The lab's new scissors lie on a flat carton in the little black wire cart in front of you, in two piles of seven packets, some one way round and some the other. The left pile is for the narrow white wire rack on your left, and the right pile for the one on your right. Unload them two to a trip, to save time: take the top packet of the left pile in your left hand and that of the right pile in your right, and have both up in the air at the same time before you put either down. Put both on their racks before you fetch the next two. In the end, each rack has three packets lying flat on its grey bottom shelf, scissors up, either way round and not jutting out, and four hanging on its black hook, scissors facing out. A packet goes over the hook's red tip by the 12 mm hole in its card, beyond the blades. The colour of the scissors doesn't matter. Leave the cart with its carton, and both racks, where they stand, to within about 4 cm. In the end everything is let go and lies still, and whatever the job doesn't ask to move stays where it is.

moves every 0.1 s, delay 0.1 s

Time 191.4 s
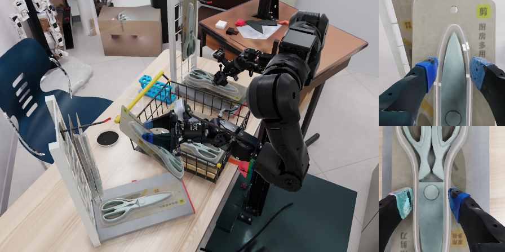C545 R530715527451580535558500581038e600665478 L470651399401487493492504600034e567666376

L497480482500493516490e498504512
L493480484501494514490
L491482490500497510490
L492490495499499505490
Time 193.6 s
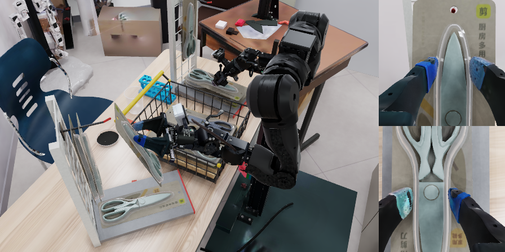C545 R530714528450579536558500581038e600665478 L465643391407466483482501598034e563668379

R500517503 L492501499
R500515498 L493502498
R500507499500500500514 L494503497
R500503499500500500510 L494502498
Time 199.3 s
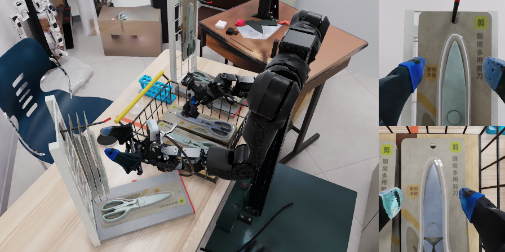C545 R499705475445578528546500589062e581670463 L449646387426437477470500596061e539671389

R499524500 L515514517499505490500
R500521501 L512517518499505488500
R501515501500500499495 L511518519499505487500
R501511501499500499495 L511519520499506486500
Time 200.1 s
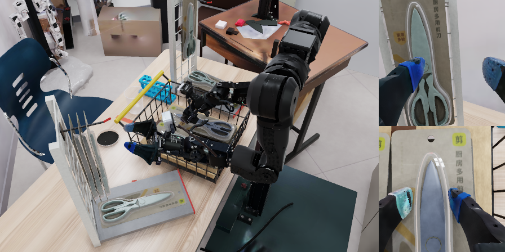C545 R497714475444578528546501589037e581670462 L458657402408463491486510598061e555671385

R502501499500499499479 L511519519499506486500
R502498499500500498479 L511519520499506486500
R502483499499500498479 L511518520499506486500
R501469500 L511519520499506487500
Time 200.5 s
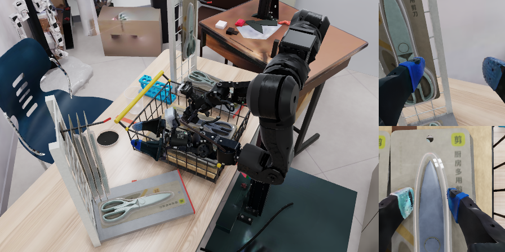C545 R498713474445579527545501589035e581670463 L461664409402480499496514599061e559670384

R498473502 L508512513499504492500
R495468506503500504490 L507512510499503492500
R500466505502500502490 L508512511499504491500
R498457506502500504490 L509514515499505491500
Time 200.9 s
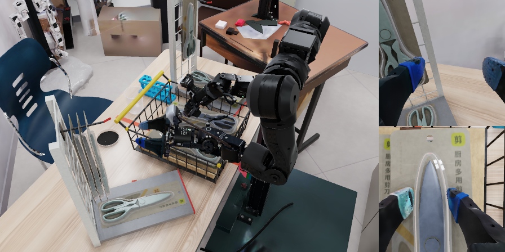C545 R500704473447581526545501589035e580670465 L464669414400492504503516599061e561669383

R496469505502500504490 L506510510500503494500
R502474513504500506490e506500500 L507510510500503493500e499499495
R510475521505501508490e516501501 L508513512499503491500e499499494
R514471527506502510490 L509514515499504491500
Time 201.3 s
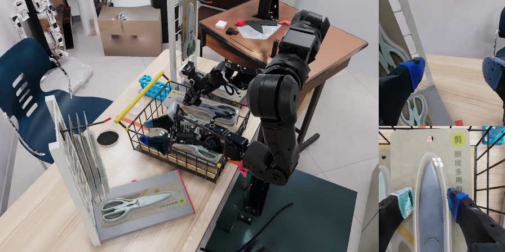C545 R499692476442577527545502589035e581670467 L466672419400501510510516598061e561669382

R517476529507502510490 L510514515499504491500
R517478531508502511490 L510514516499505490500
R517483528507501510490 L510513515499505491500
R517482528507501510490e530496498 L510513515500504491500
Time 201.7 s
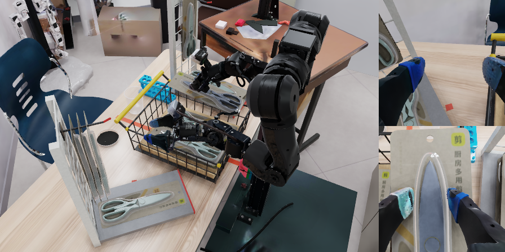C545 R505683487433565535547500588035e590669470 L469677424402513515517517597061e561669381

R518481529507502511490e531494496 L510514516500504491500
R517484526506502509490 L509512515500504492500e496501498
R517484525507501509490 L509512515499504492500e495501497
R517481527508502511490 L509512516499505492500
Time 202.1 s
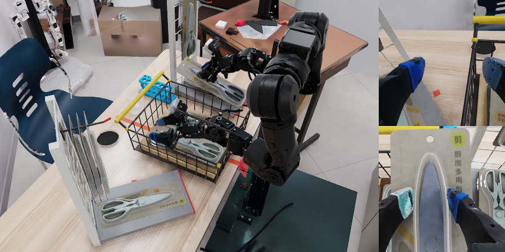C545 R511677496425553541548500588035e601667470 L473682430405524520524515596061e561669382

R515485523507502508490 L507509513500503494500
R516484521507501509490 L507509512499503493500
R517479524508501513490 L509511515499504492500
R516483522508502510490 L508509513500503494500
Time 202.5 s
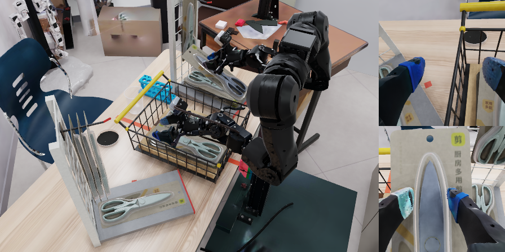C545 R517670505420537546550500587035e610663470 L475686434409532524530514594061e560669382

R516484520508502510490 L507509513500503494500e494501500
R517480522509502514490 L508512514499504492500e491502500
R514486518507502509490 L506508511499503495500
R513488515507502508490 L507508510500503495500
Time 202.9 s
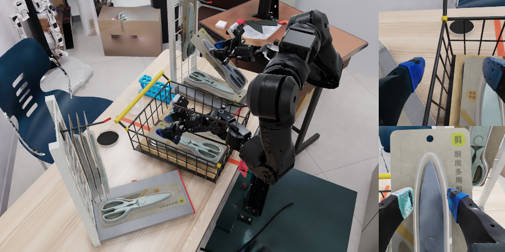C545 R523663513416518552553500585035e617659467 L478689440413540529536512593061e558670383

R513481515510502513490 L508511513500503493500
R517478518511503517490 L509512514499504492500
R517481516510503516490 L510511516499504492500
R517480516510503516490 L509511514500503493500
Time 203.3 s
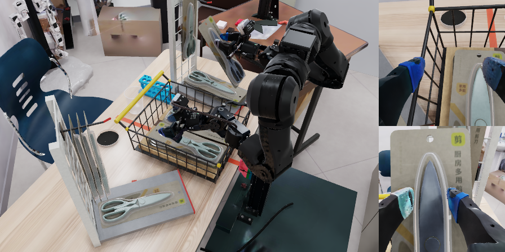C545 R527656518416495554554499584035e619657465 L480692443417547531540510591061e556670385

R516479516510503516490 L508511513500503493500e490502501
R509479516509502514490 L507511510499503493500e489501499
R502481514507502511490 L505509508498502495500
R498483510506501508490 L504507506499501497500
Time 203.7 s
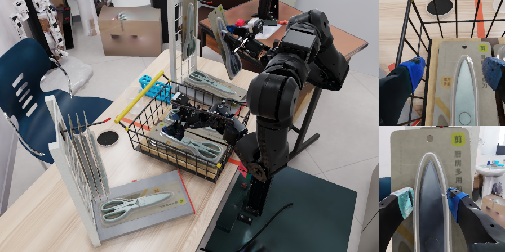C545 R532650524421474556558500582035e618658464 L483696448423553534544507589061e554671386

R496488507504500505490 L505508506499501496500
R495493506502500502490 L505509507500502496500
R495494504 L505510508500502495500
R496494502 L505509506499501496500
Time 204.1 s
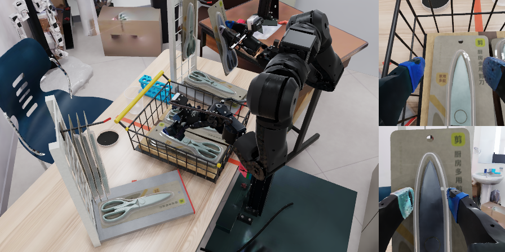C545 R531647527423469556559501581035e615660466 L484699449425557534546506589061e553671387

R497495501 L504505505e493501500
R498496501 L504506504499500497500e493500499
R499496500 L502507502499501497500
R500496500 L503507502499501497500
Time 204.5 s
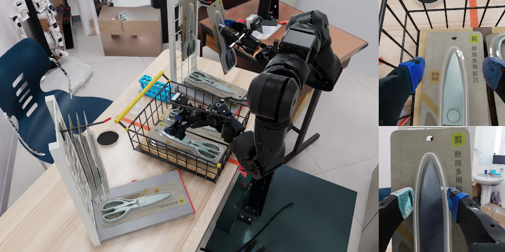C545 R530646527423468556558501581035e615661466 L485701452428560535547505588061e551671388

R500497500 L503507502
R500497500 L502506502499500498500
R500497500 L502505502
R500498500 L502502502
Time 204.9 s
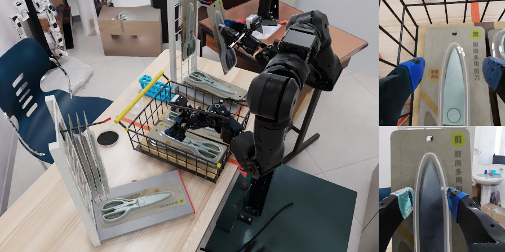C545 R530646528423468555558500581035e615661467 L485703451429561534547506588061e550671388

R500498500 L502502502
L502501502
L502501501
L502501501
L502501501
L502501501
hold
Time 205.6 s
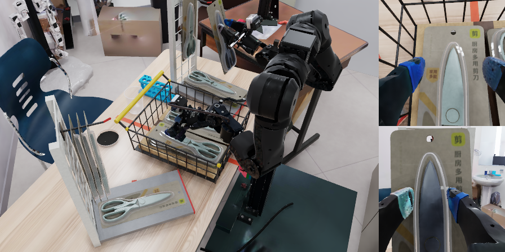C545 R530646528423467555558500581035e615661467 L485703452429562534547505588061e550671388

hold
hold
L501506500497500494500
L501512500494499489500
L499516500493499487500
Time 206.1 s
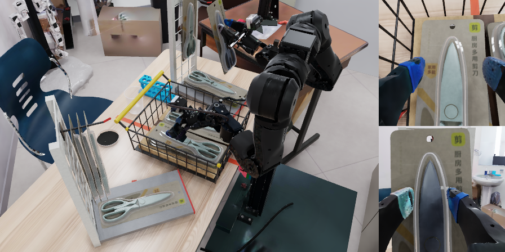C545 R530646528423467555558500581035e615661467 L486706452433567532547505588061e550672389

L498519500493499486500
L498518499495499491495
L497513500498499497495
L499508499500499499477e494500497
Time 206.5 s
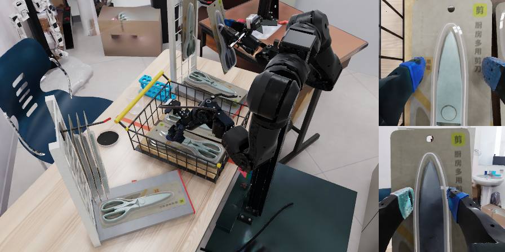C545 R530646528423467555558500581035e615661467 L486712452443578526547505588059e545672393

L499504498500499500479e493500496
L499503496498500500465
L500503499499501500475
L501500499499501499480
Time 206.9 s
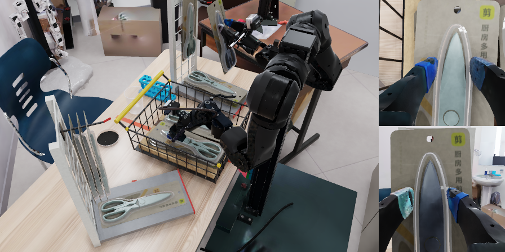C545 R530646528423467555558500581035e615661467 L485713452443578526546505589035e544672393

L502497499499500499480
R498498503 L501482499499500499480
R497497506 L500469499
R498498505 L496472502
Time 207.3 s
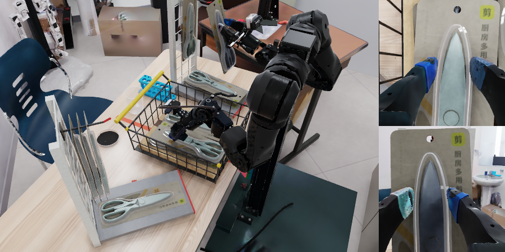C545 R530645528423467555558500581035e614661467 L487711452446581524547505588035e543671393

R498500504 L494469501502500504490
R498501503 L497466497
R497501503 L494456498502499503490
R498502502 L494470500502499503490
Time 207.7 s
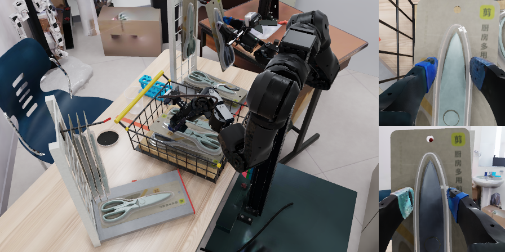C545 R529644529424467555558500581035e613661469 L487699451445580525547505588035e541671392

R498502503 L493475491502498507490
R497502503 L491475479501496509490
R496502502 L489470475502495511490e510501489
R495503503 L490475472502495511490e516501488
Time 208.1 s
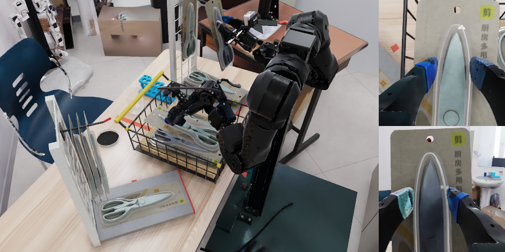C545 R528644531424466555559500581035e612662470 L484688447437574524544508589035e540671390

R494505504 L489478469503494511490
R494505504 L490482472503494511490
R493505504500500501490 L488481470502494512490
R491505505 L488480468502494513490
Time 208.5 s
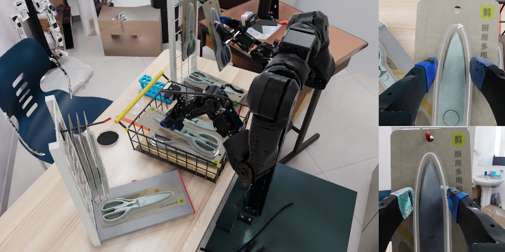C545 R526646532424466556559501581035e610663471 L481681436427564522537510592035e545671384

R491505504501500501490 L489481472502495511490e518498489
R488504507503500504490 L490481473502495511490e522498493
R484503510505500507490 L491480471503493513490
R486504509503500506490 L492484476502494511490
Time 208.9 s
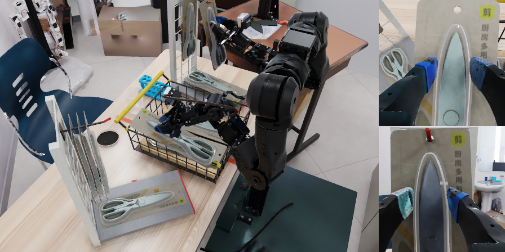C545 R522646534426460554558501581035e605664473 L476675426417552519529512595035e551670378

R486504509503500506490 L493483476501494511490
R484504509504500507490 L491478472502493515490
R486504508502500505490 L492481476501494513490e519496498
R486504508502499504490 L494482477501494513490e522496503
